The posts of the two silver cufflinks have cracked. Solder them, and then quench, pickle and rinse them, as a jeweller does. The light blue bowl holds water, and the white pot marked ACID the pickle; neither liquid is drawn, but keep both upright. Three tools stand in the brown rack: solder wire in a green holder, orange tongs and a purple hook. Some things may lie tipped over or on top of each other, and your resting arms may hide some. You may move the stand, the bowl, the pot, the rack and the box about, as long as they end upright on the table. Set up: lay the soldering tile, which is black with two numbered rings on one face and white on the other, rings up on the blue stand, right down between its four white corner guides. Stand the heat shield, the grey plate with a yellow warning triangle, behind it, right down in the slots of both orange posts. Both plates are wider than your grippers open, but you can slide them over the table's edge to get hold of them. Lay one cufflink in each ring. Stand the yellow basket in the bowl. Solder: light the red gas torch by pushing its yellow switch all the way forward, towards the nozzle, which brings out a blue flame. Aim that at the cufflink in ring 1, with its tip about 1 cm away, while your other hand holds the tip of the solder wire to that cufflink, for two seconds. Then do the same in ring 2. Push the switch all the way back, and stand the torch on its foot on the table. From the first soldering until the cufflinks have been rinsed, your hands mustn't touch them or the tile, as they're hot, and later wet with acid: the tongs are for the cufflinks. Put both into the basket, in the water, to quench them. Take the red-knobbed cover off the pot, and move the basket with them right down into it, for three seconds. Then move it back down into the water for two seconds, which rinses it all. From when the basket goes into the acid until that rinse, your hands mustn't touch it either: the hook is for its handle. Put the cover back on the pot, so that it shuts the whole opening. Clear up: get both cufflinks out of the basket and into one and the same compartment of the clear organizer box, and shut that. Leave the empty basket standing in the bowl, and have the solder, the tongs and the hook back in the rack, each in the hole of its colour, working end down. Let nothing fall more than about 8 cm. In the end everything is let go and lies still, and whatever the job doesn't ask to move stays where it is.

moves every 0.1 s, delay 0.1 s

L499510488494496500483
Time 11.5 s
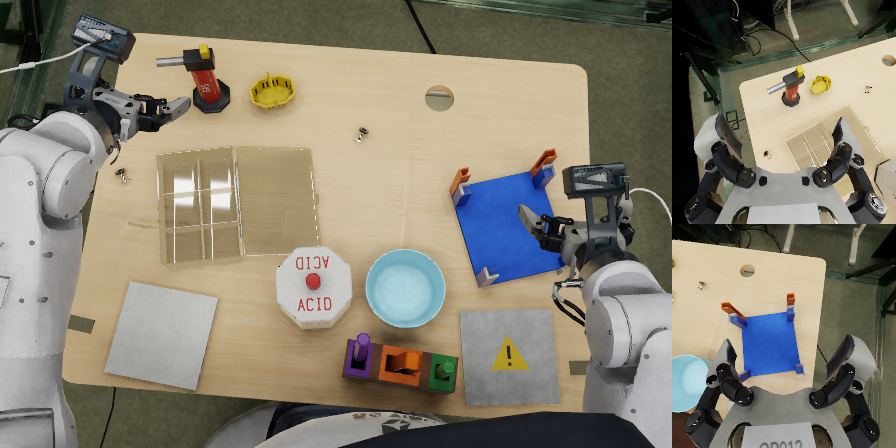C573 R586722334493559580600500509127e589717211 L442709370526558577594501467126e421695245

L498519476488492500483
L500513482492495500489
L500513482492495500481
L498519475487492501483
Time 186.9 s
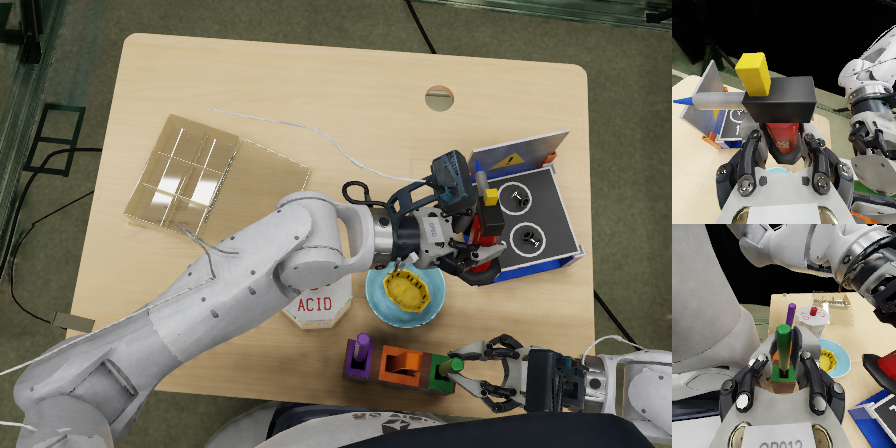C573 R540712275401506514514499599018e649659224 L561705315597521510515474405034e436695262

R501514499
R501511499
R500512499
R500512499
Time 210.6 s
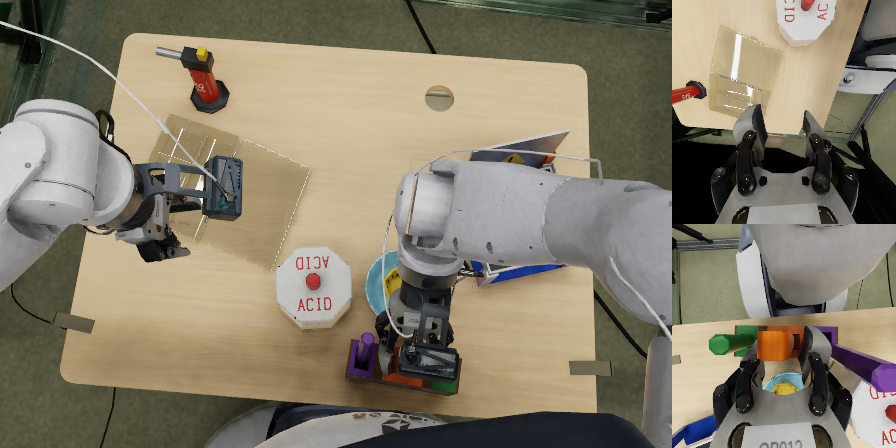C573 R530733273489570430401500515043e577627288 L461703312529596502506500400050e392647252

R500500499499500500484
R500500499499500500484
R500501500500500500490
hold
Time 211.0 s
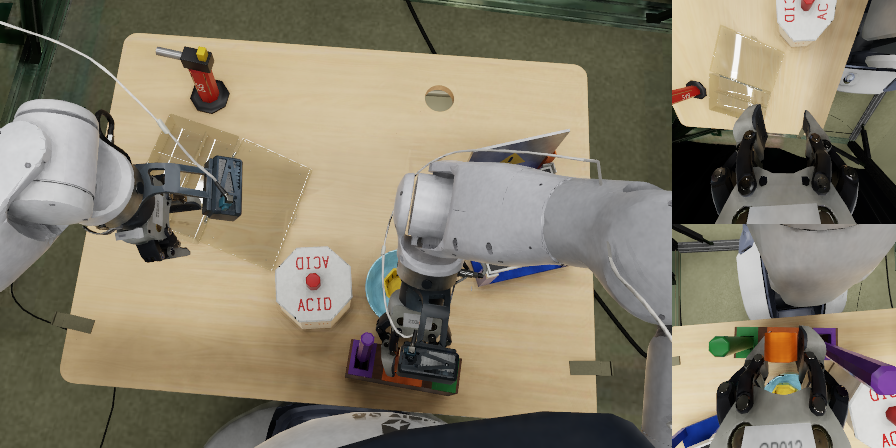C573 R530733272489569429401500515030e577627289 L461703312529596502506500400050e392647252

hold
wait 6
R500486500
R500471500
R499461501
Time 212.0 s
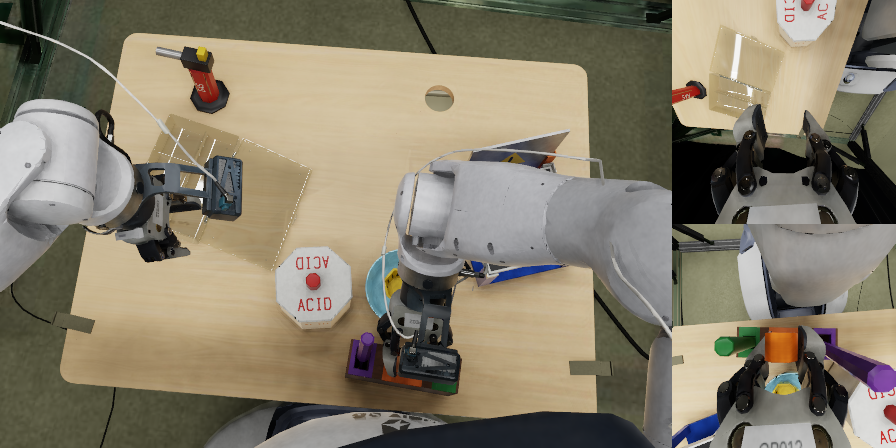C573 R531731272489570429401501515029e578625288 L461703312529596502506500400050e392647252

R499461501
R499459501
R500456502
R508472514500508500500
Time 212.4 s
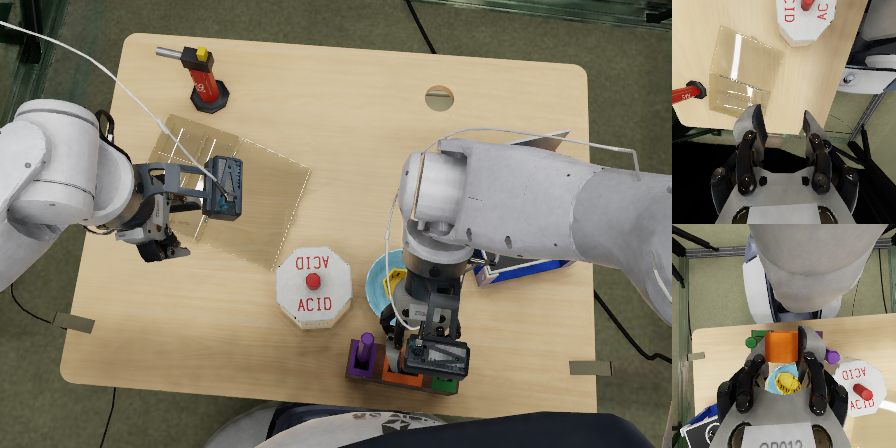C573 R531715272489570429401501515029e580614284 L461703312529596502506500400050e392647252

R517490525500516500500
R515498519500513500500
R514500520500512500500
R517500524499516501500
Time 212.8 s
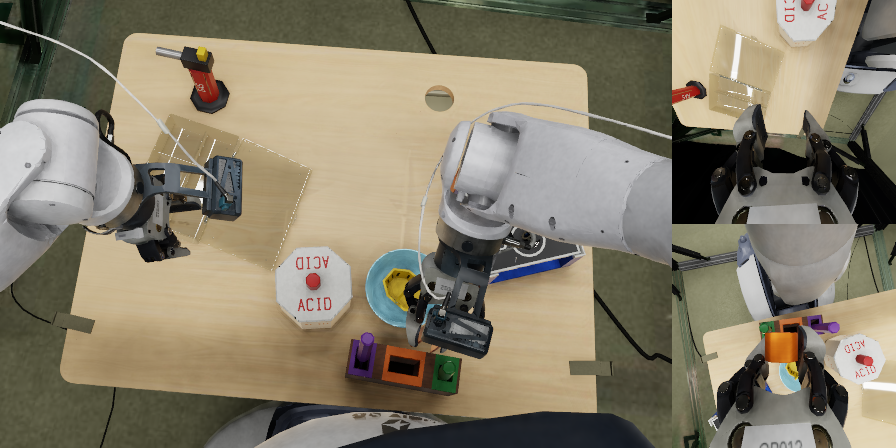C573 R536711280478570432405500531029e587611281 L461703312529596502506500400050e392647252

R514500518500512500500
R512500516500512500500e509498497
R513499520499517501500e513498496
R518499524500520500500
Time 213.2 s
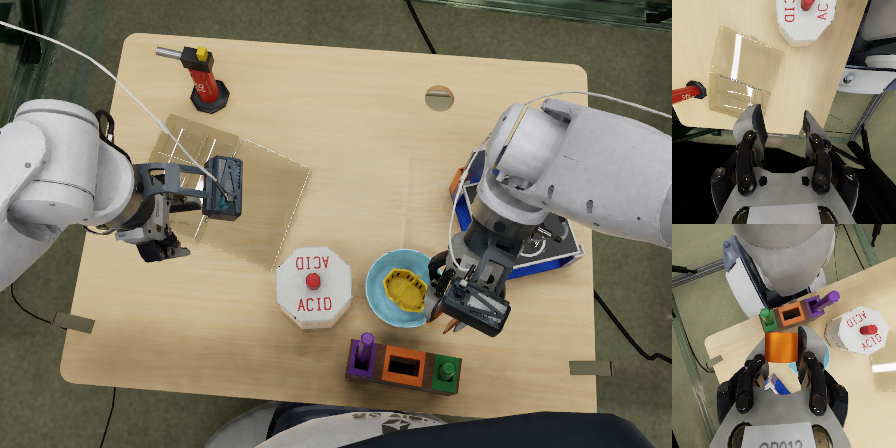C573 R541712288465569437413500549029e594611280 L461703312529596502506500400050e392647252

R516498521500520500500
R512496518500519500500
R511496515500519500500
R510495514500519500500e510490489
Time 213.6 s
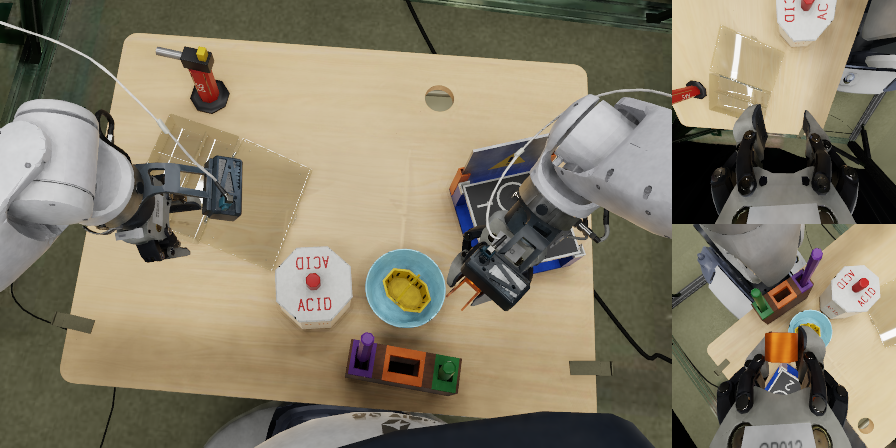C573 R547712297449570450431500572029e601611278 L461703312529596502506500400050e392647252

R511495513499519501500e507489489
R512496513500519500500
R512496514500519500500
R510495514500518501500
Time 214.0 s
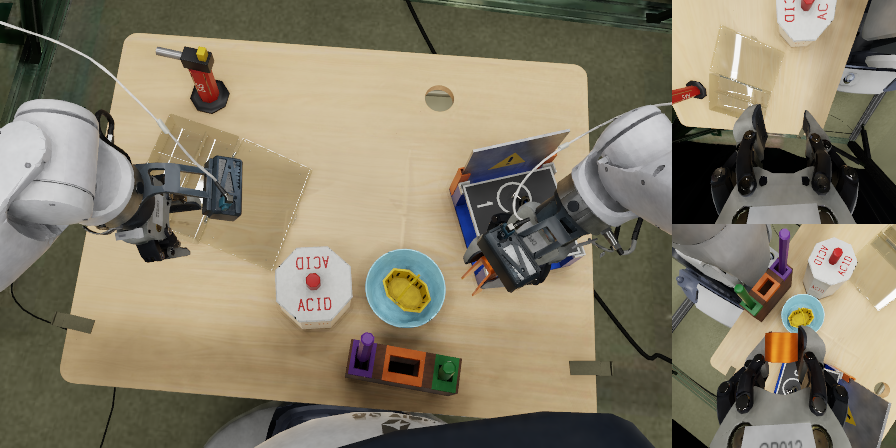C573 R551711303437570467454500589029e606607273 L461703312529596502506500400050e392647252

R510495514500519501500
R510495513500519500500
R511495513500519500500
R510495514500518501500
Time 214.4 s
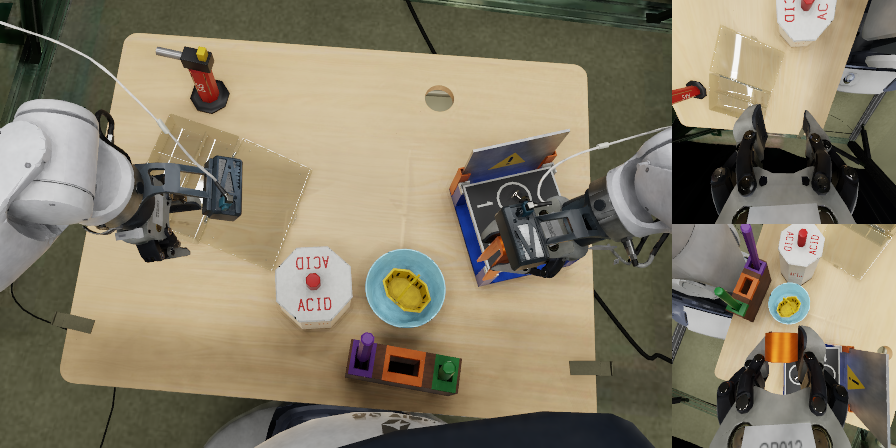C573 R555710309430570485480501598029e610604269 L461703312529596502506500400050e392647252

R511495514500518501500
R511496514500519501500
R511497515501519501500
R512499515501519500500
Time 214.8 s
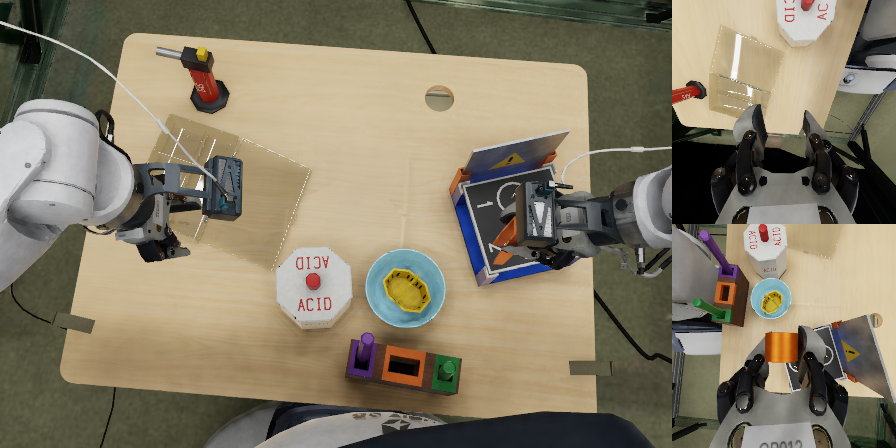C573 R560709316429570505508500600029e611602265 L461703312529596502506500400050e392647252

R512499516500519500500
R512500516500518501500
R513501518500518501500
R513502518500518501500
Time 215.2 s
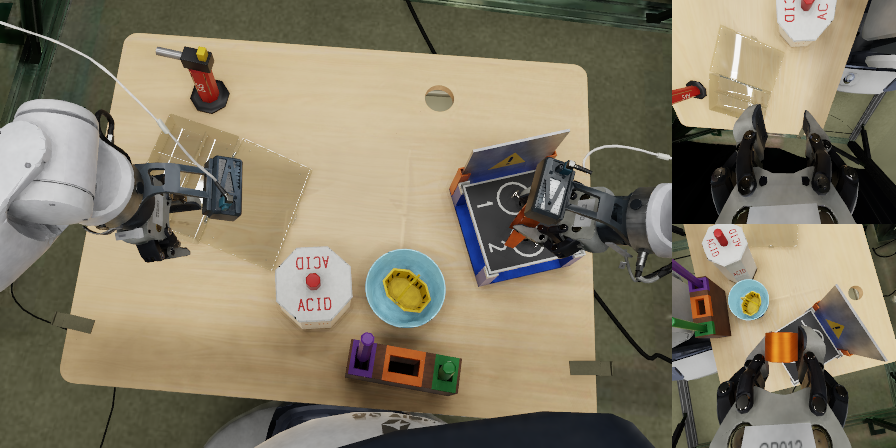C573 R566710324433570525536500593029e612600263 L461703312529596502506500400050e392647252

R513501518501518500500e507500495
R507500509500510500500e507500495
R504498509500509502500
R506498513501512501500
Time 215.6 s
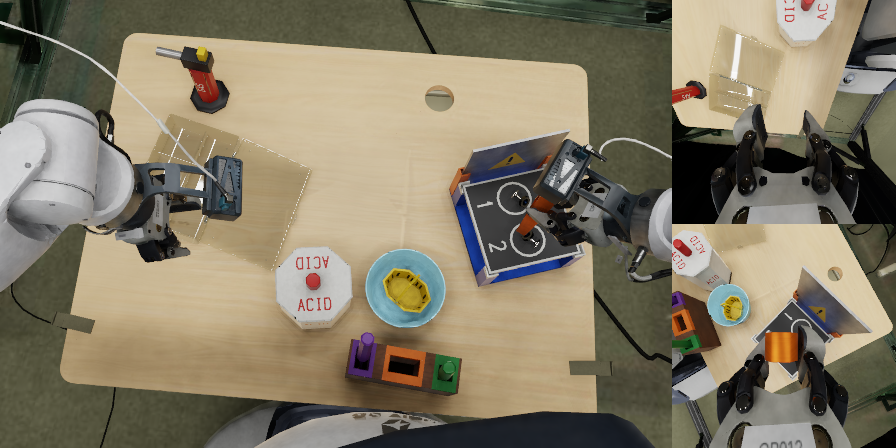C573 R571712330441571539555500584029e613600262 L461703312529596502506500400050e392647252

R506500511501511501500
R502499506501505501500
R502499505500505501500
R503500506500506501500
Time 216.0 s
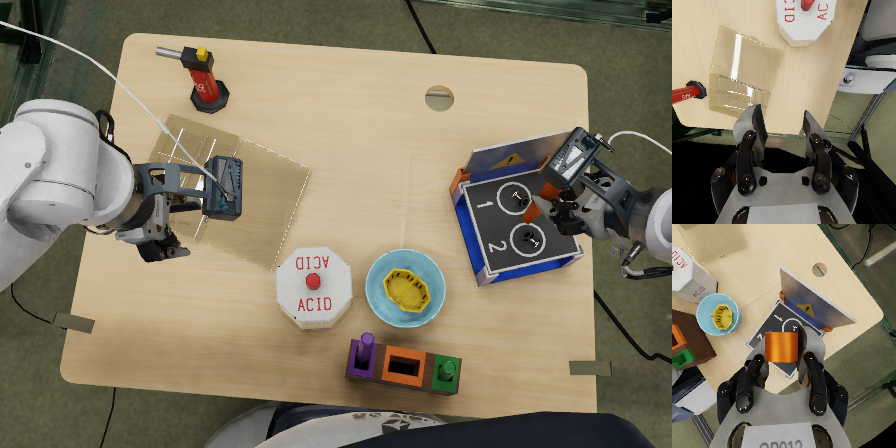C573 R574712333446570546565500576029e613600262 L461703312529596502506500400050e392647252

R502500506501505501500
R502500506501505501500
R501499505500505501500
R501499505500505501500
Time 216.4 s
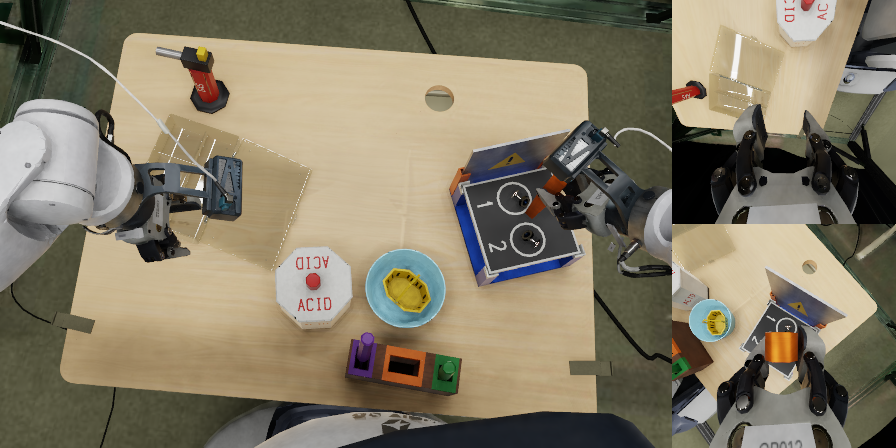C573 R576712336450570551571500570029e613600262 L461703312529596502506500400050e392647252

R501499505501504501500
R499499503
R497499501
R497498501
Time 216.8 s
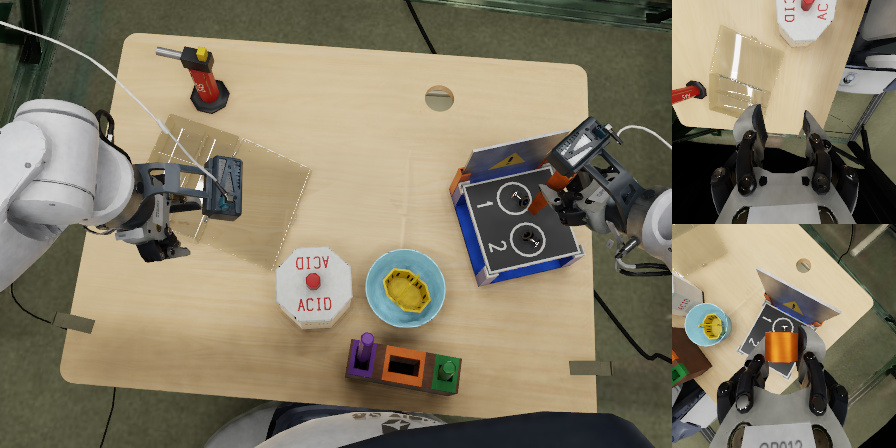C573 R577713337452570553574500567029e613600262 L461703312529596502506500400050e392647252

R498498500
R498498501
R498497501
R498497501
R498497501
R498497501
R498497501
R498498501
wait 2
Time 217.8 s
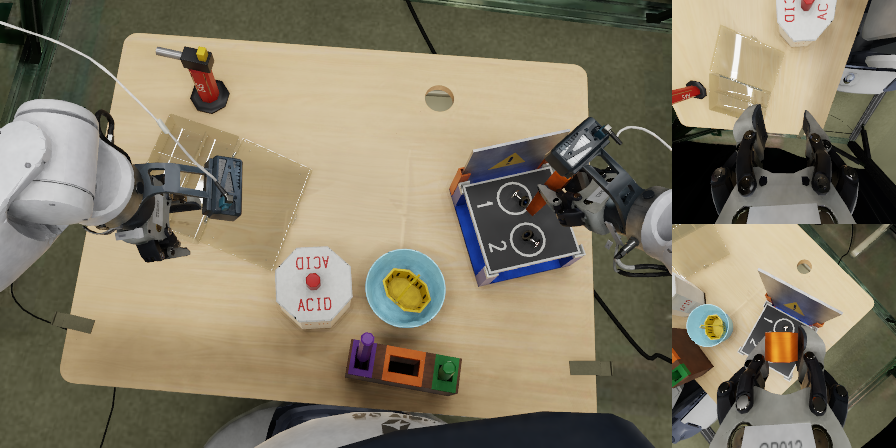C573 R577712337452570553574500567029e613600263 L461703312529596502506500400050e392647252

hold
R494504508498501500500
R489509514496501501500
R491507510
R497511503
R500515500
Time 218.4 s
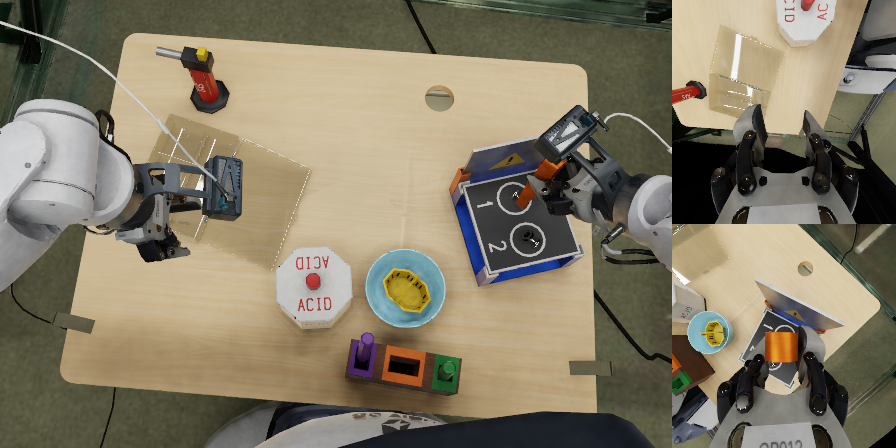C573 R574715341452571552575503566029e612603266 L461703312529596502506500400050e392647252

R500514499
R501511500
R501510500
R501510500
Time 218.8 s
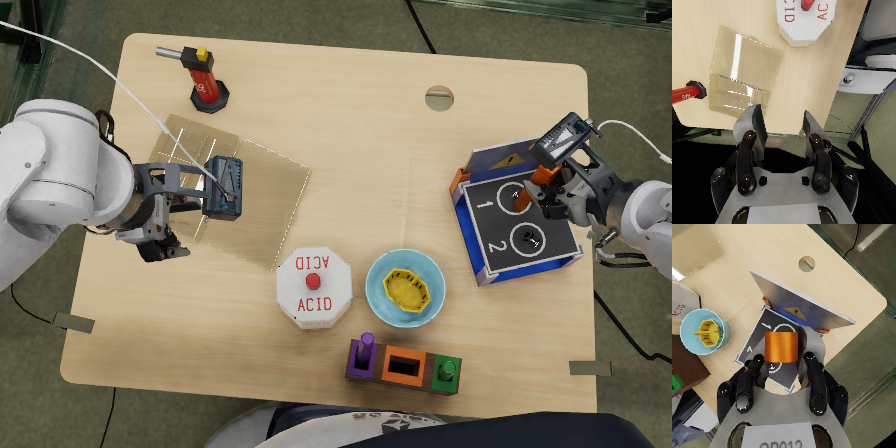C573 R574719341451571552575503566029e612605268 L461703312529596502506500400050e392647252

R500507499
R500506499
R500507500
R501509500e505507502
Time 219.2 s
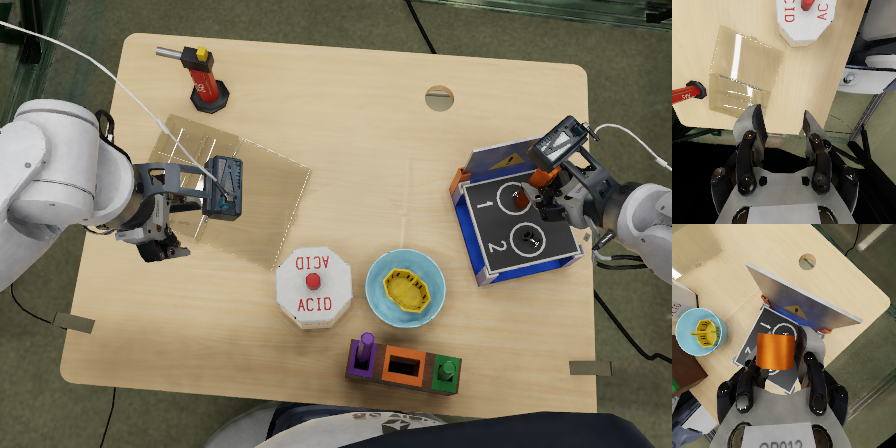C573 R574721341451571552575503566029e612607270 L461703312529596502506500400050e392647252

R501509499e506507502
R501507498
R501504498
R501503499
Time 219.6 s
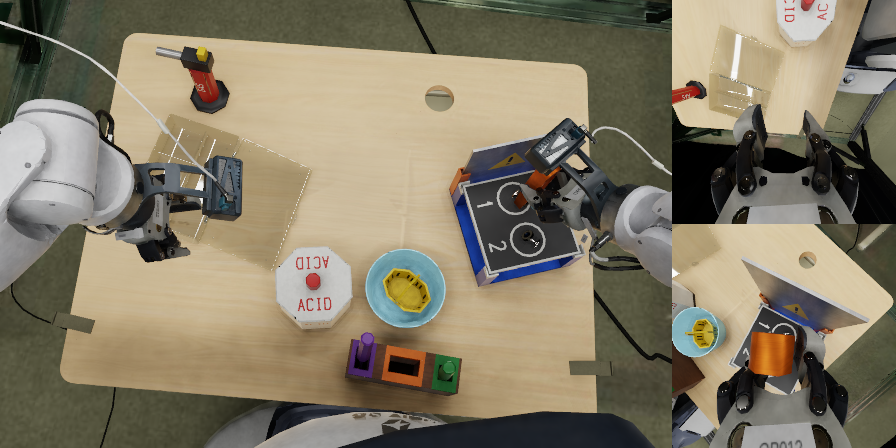C573 R574723341451570552575503566029e613609270 L461703312529596502506500400050e392647252

R501502499
R501502499
R501502498
R501502499
R501502499
R501502499
R501502499
R501502499
R500502499
R500502499
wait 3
R500499499
R500497499
R499497501498498503500
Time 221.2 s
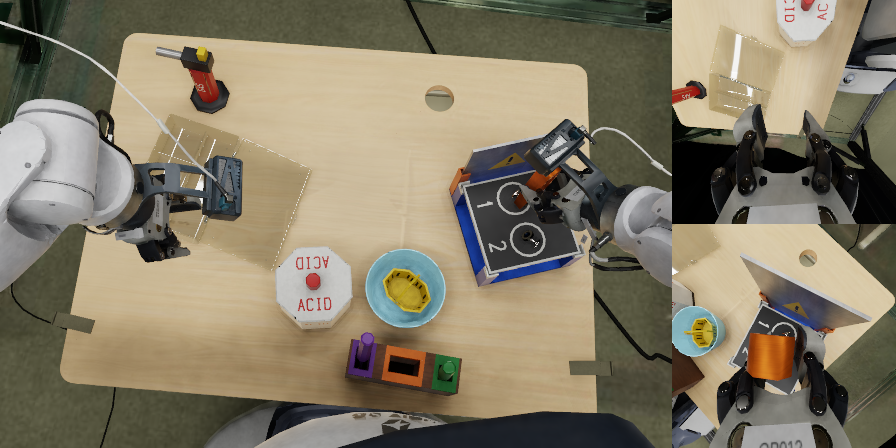C573 R574724340452571551575503566029e614609270 L461703312529596502506500400050e392647252

R497497503497496505500
R499499505499497503500
R499500503
R500499502501500501472
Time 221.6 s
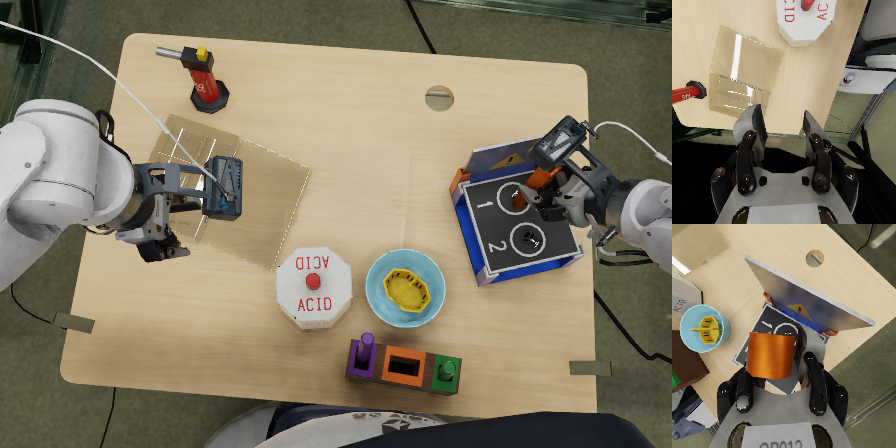C573 R573724341447571547572508569029e614611271 L461703312529596502506500400050e392647252

R500499502501500500472
R500499502500500500476
R500498501500500500476
R499498501500500500476
